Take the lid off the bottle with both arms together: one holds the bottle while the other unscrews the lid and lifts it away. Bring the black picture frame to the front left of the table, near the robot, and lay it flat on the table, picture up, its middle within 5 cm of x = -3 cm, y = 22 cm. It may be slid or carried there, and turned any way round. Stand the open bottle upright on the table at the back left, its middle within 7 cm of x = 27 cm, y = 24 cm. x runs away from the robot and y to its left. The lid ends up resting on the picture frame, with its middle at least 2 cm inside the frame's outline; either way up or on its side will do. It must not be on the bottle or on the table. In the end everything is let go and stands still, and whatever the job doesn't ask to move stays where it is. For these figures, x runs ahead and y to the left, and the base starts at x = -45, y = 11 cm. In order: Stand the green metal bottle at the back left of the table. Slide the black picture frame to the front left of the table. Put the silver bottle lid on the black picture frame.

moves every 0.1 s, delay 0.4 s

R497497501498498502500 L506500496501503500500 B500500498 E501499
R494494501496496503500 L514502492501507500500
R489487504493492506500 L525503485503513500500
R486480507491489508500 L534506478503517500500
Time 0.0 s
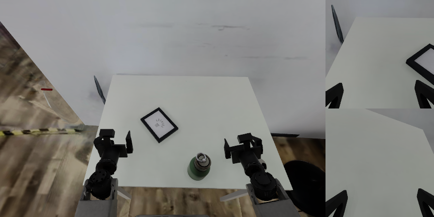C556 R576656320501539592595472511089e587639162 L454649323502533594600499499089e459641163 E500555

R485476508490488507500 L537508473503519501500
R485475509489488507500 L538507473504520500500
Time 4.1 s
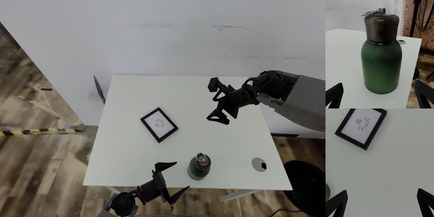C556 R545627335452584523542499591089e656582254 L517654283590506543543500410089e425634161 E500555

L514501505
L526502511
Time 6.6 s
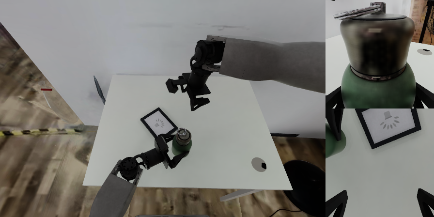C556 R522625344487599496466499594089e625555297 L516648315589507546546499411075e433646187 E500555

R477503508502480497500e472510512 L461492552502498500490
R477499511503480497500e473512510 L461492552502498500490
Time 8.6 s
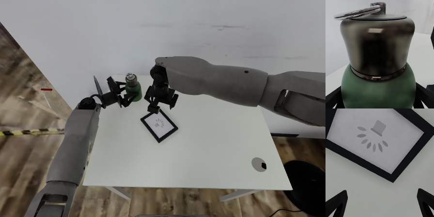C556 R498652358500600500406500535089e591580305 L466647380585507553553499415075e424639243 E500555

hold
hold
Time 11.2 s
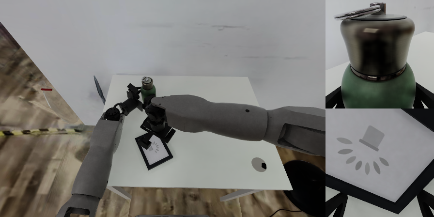C556 R495666327500600500417500556089e598599294 L483655383568506573573500431075e439646235 E500555

R502453540500521500500e495463520 L503504500
R502450545501522499500 L503505500
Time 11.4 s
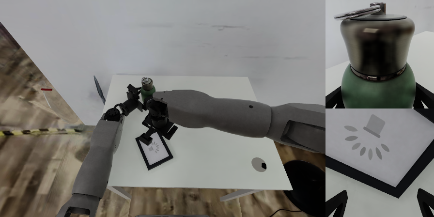C556 R496657331500600500420500559089e598596296 L483655383568506573573500432075e439646235 E500555

R500447546502521500500 L502505500
R494457541501520500489 L502504500
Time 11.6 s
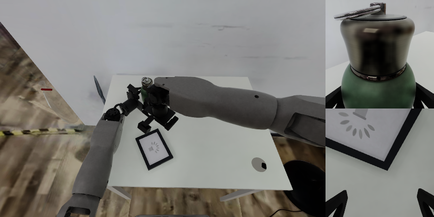C556 R497648337499600499427499568089e598590299 L483655383568505573573500432075e439646235 E500555

R492467538500520500489e481467516 L501503500
R483483537500521500494e472472515 L501503500
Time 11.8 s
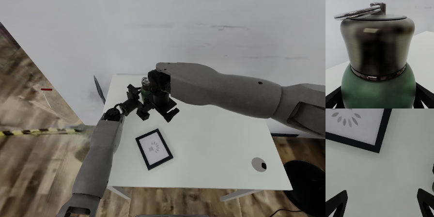C556 R498639346500600500439500579089e597584302 L483655383568505573573500432075e439646235 E500555

R479492537501521499500 L501503499
R473496539502521500500 L500503499
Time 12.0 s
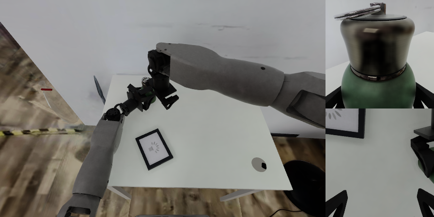C556 R498629355500600501451499587084e594579305 L483655383568505573573500432075e440646235 E500555

R471502533500520500500 L500502499
R472505529500518500500 L500502499
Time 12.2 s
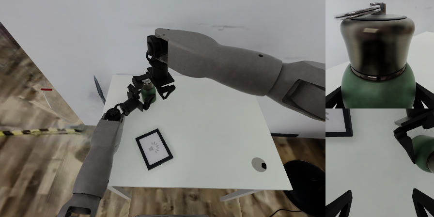C556 R496627361500600499464501593077e589574308 L483655384568505573573500432075e440646235 E500555

R474504527500517500500e457493503
R481502518500512501500e470492502
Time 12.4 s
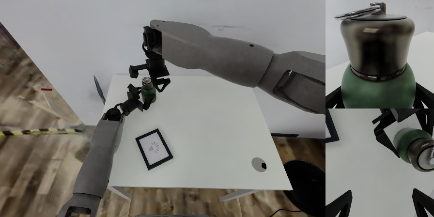C556 R492625370500600501479499598077e582572310 L483655384568505573573500432075e440646235 E500555

R489500512500507500500
R495497505
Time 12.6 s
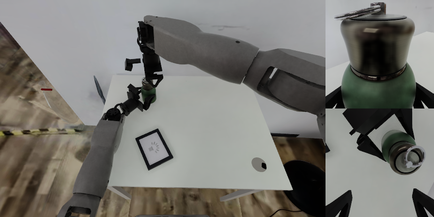C556 R487626376501600501492499600077e573571310 L483655384568505573573500432075e440646235 E500555

R500498503
hold
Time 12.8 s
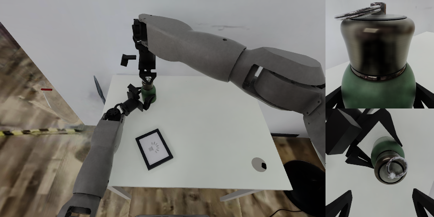C556 R483628380500600501501499600077e566571311 L483655384568505573573500432075e440646235 E500555

hold
R502504501
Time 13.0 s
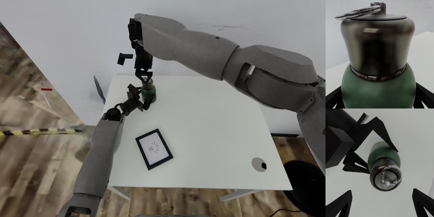C556 R480627381500600501502499600077e564570311 L483655384568505573573500432075e440646235 E500555

R503509502
R504519502
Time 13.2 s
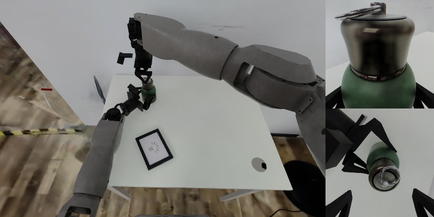C556 R481627381500600501503499600077e563570311 L483655384568505573573500432075e440646235 E500555

R504528501
R503532499
R502531498
R499521497
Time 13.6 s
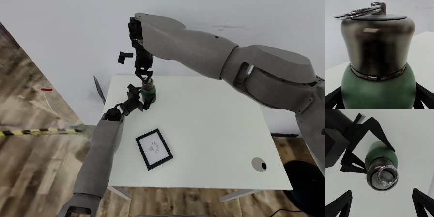C556 R481628382500600502504498600077e563571311 L483655384568505573573500432075e440646235 E500555

R497512497
R498505498500500500460
